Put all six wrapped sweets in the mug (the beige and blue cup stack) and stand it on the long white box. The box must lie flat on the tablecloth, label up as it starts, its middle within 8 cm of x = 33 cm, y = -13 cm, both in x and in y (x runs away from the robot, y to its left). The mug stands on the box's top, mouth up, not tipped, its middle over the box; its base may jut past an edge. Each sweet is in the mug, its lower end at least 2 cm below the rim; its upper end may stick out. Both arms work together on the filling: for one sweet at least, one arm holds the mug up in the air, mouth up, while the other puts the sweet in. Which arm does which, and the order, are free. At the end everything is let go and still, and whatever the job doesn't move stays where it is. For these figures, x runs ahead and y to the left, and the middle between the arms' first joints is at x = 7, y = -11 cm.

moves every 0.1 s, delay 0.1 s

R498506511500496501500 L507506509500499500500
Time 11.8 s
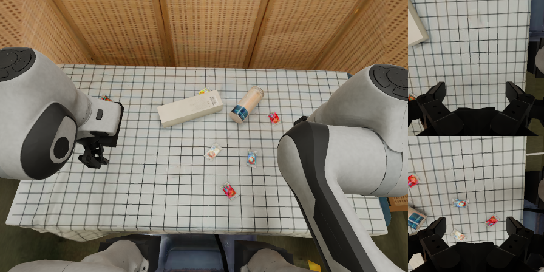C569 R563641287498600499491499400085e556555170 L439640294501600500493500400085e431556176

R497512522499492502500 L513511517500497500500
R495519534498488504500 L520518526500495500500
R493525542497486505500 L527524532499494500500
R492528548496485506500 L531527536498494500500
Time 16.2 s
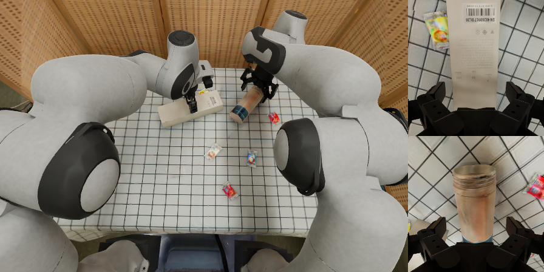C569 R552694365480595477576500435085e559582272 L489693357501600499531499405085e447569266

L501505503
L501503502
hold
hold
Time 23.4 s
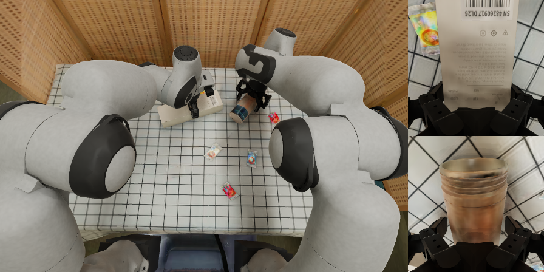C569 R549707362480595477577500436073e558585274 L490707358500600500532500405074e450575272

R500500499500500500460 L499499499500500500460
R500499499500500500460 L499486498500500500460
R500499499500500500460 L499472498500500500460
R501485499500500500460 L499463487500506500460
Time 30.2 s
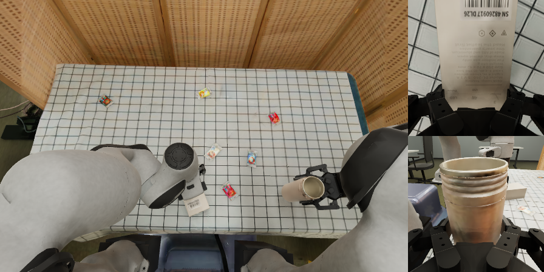C569 R577676268405529489488498599063e573563251 L488707283500600501407500464070e446552235

R492501496498502498490
R493501496498502498490
R493500496
R495499497
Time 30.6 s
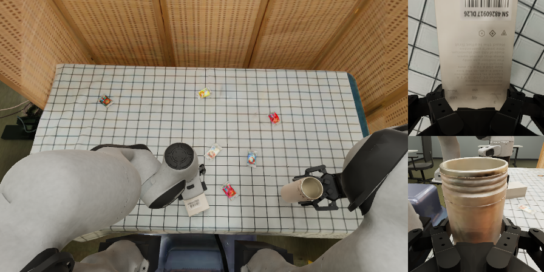C569 R576677268405530490489500599063e572562250 L488707283500600501407500464070e446552235

R498499499
hold
hold
hold
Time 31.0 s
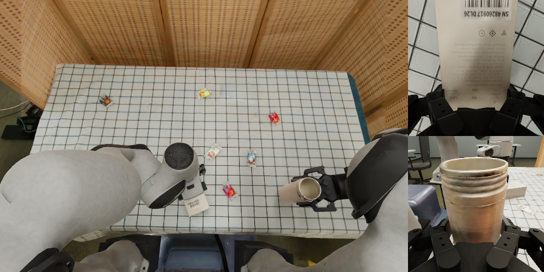C569 R575676267405530491491500600063e572561248 L488707283500600501407500464070e446552235

hold
hold
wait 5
L499502499499500500515
L499502499499500500515
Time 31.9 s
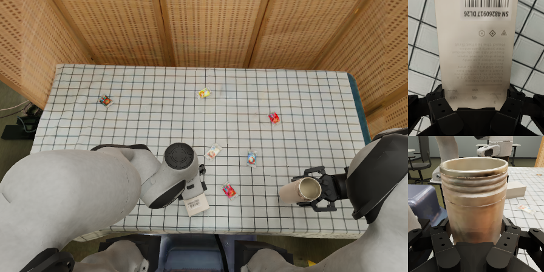C569 R575676267405530491491500600063e572561248 L488707283500600501407500464070e446552236

L499502499499500500515
L500501500499500500510
hold
L501498499
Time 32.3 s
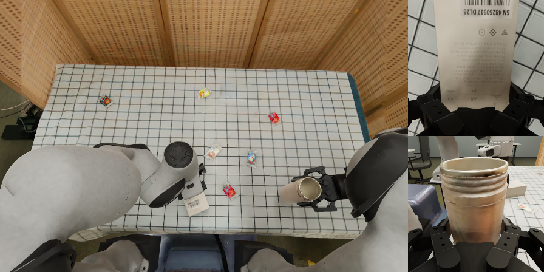C569 R576677267405530491490501600063e572561248 L488708283500600499407500463085e446552237

L500497499
R499499499 L500497499
R499498499 L500497499
R499498499 L499497499
R499498499 L499497499
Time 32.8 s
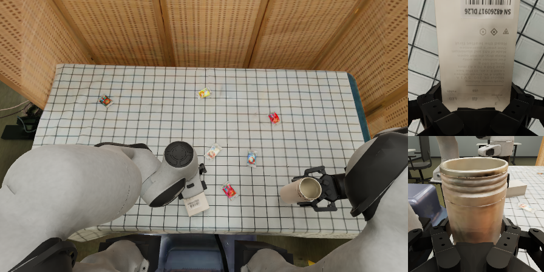C569 R576677268405531490490501600063e572561249 L488708283500600499407500464085e446552237

R499498499 L500497499
R499498499 L500497498
R499498499 L499497498
R499498499 L499487498
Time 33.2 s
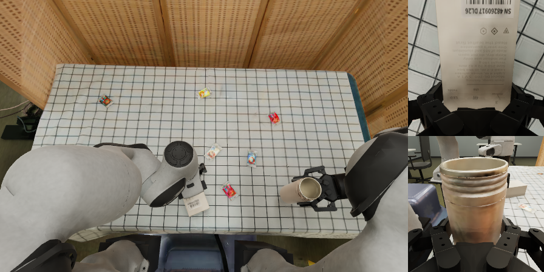C569 R576677268405530490490500600063e572561249 L488707283500600500407500464085e446552235

L498477497
L496466498
L494459500
L484460509501500501500
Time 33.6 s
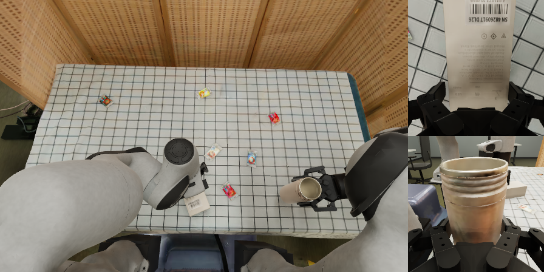C569 R575677268405530490490500599063e572561249 L489701283501600498407500463085e446550228

L475465516500498501500
L466478523499497500500
L460489529498496499500
L458497532497495499500
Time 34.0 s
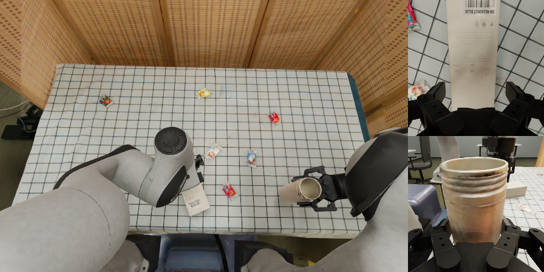C569 R575677268405530490490500599063e572561249 L483692289501600500408501462085e443548217

L458502533495494498500
L461503535495494498500
L463505536494495498500
L464506537494495498500
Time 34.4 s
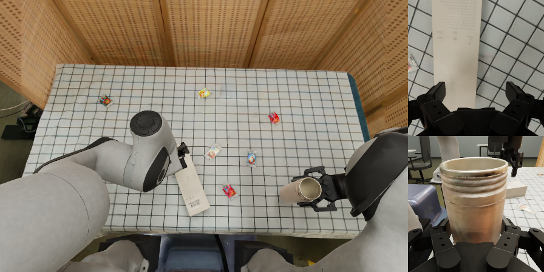C569 R575677267405530490490500599063e572561249 L471690297504600498410502456085e441548219

L463508538494495498500
L462509539494495499500
L461510539494496499500
L460511539494496499483
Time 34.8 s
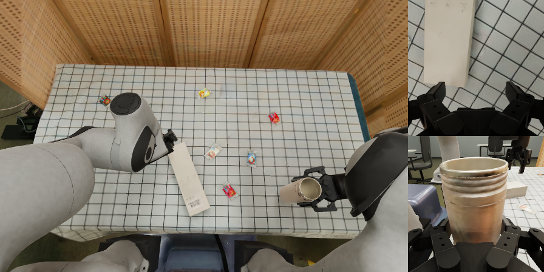C569 R575677267405530490490501599063e572561249 L462690307507600495413504451085e439549226

L459511539494496499483
L458512539494496499486
L458513539494496499495
L457514539494495499500
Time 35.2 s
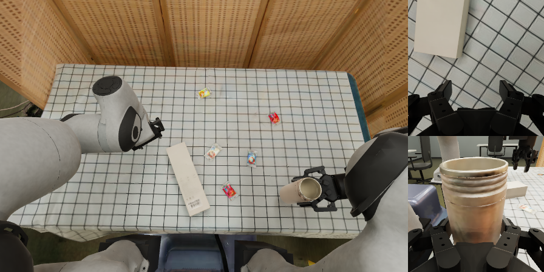C569 R576677267405530490490500599063e572561249 L452690317510599493415504447068e436550234

L457515539494495500500
L456515539494496500500
L456516539494496500500
L455516540494496500500
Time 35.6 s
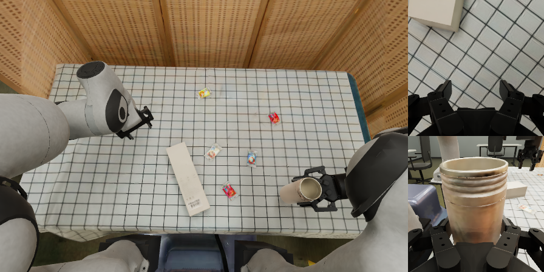C569 R575676267405530490490500599063e572561248 L442691327512599491418505443068e433553243

L454516539494496500500
L453516539494496500500
L452517539494496500500
L452517539494496500500
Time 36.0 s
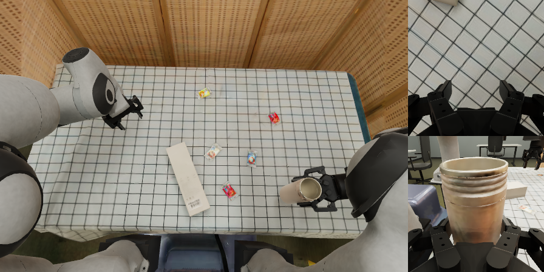C569 R575676267405530490490500599063e572561248 L432692337515598489421505439068e429557251

L451518539494496500500
L451518539493496500500
L451518538493495500500
L450518538494495500500
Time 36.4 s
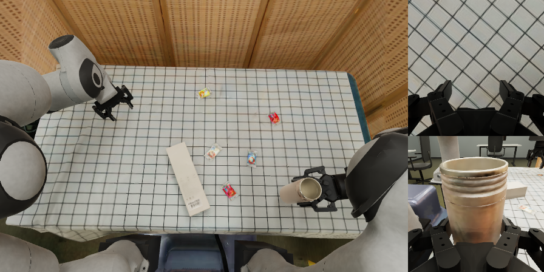C569 R575676267405530490490500599063e572561248 L422693347518597486424505435068e424563259

L450518538494495500500
L449519538494496500500
L449519538494496500500
L449520538494495500500
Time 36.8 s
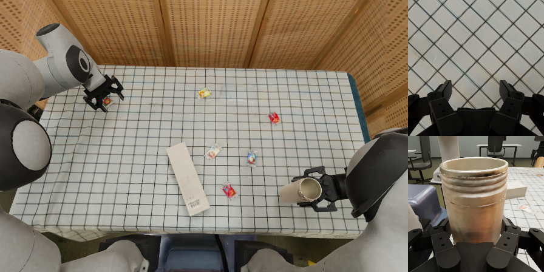C569 R575676267405530490490500599063e572561248 L412694357521597484428504431068e420570267

L449521538494495500500
L451526536494495500500
L455529532494496500500
L462529525495496501500
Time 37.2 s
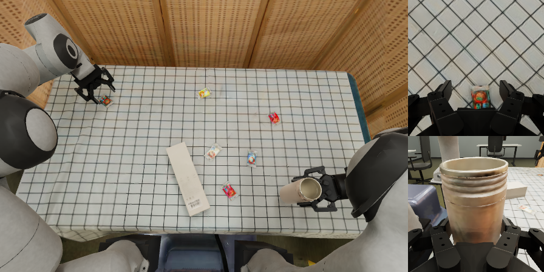C569 R575676267405530490490500599063e572561248 L402696367523596482431504428068e415579274

L469532518495497501500
L475532512496498502500
L479529508496498502500
L481527504497498502500
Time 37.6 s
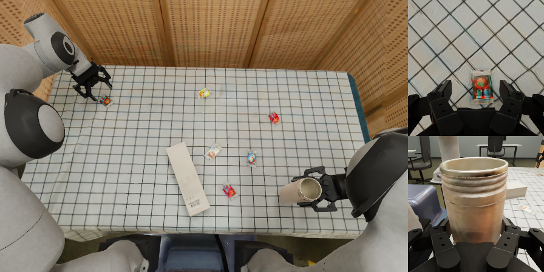C569 R575676267405530490490500599063e572561248 L398701371525595481432504427068e412587279

L482524501497498502500
L482522500497498502500
L483522499497498502500
L483522499497498503500
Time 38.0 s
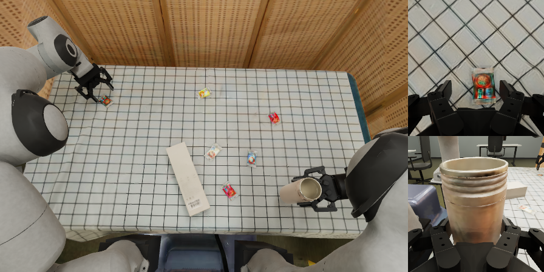C569 R575676267405530490490500599063e572561248 L398705372525595481432503427068e412590281

L483523499498498503500
L483521500498498503500
L483519500498498503500
L483517501498498503500
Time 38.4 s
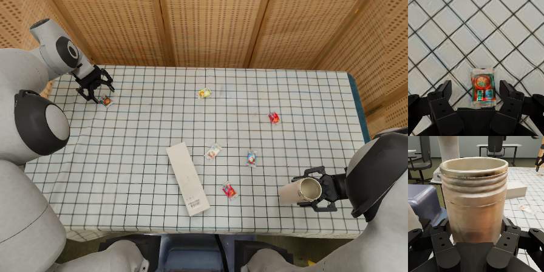C569 R575676267405530490490500599063e572561248 L398707371525595480432503427068e412591282

L483515501499498503500
L483514501499498503500
L483514500499498503500
L484513500499499503500
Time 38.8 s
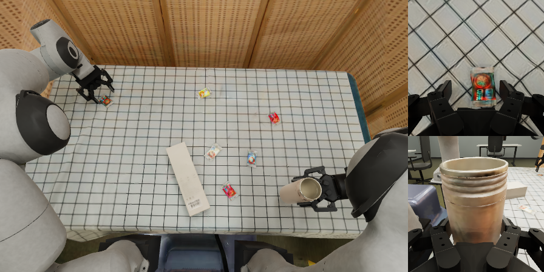C569 R575676267405530490490500599063e572561248 L397708372525595480432502427068e411592282

L488511500499499503500
L493506501
L497502502
L500498502
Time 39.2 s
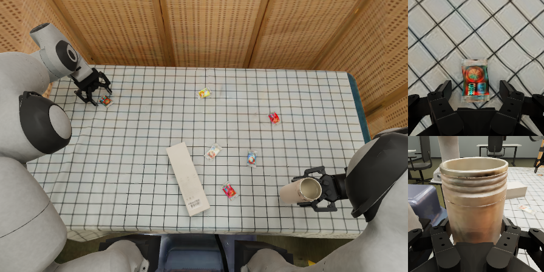C569 R575676267405530490490500599063e572561248 L394711371524595479433500426068e410594283

L501497501
L503497500
L503498499
L503499498
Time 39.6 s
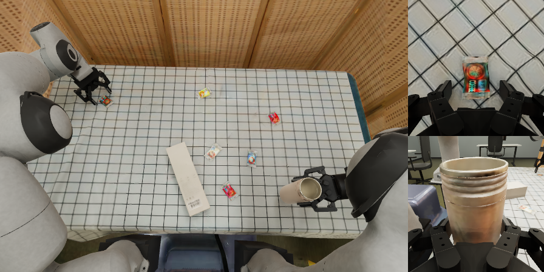C569 R575676267405530490490500599063e572561248 L394711372523595479433500426068e410595283

L502499498
L501499498
L500499498
L500499498
L499499497500500499460
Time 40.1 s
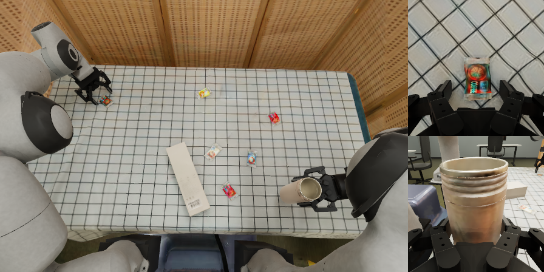C569 R575676267405530490490500600063e572561248 L394711372523595479433500426068e411595283

L499499497500500499460
L499499496500500499460
L498499496500500499460
L499499496500500499460
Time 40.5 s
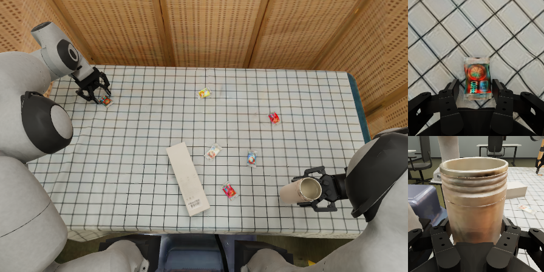C569 R575676267405530490490500600063e572561248 L394711372523595479433500426040e410595283

L500500496500500499460
L503487495499500500462
L506475493499499500462
L519466487497495503463
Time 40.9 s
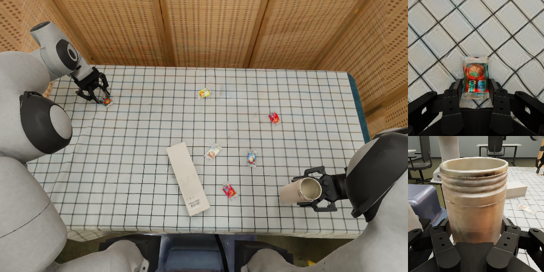C569 R575677267405530490490500600063e572561248 L394710372523595479433500426037e411593282

L532460480495491506490
L543463473494489508490
L547468469493489510490
L537476471494491509490
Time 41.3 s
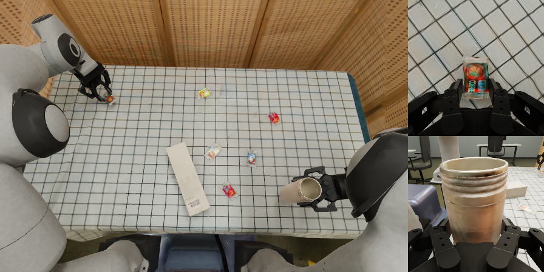C569 R575677267405530490490500600063e572561248 L404700368520595477440493420037e416584279

L532480472495491509490
L530482472495489509490
L524485476496490508490
L527483476496490509490
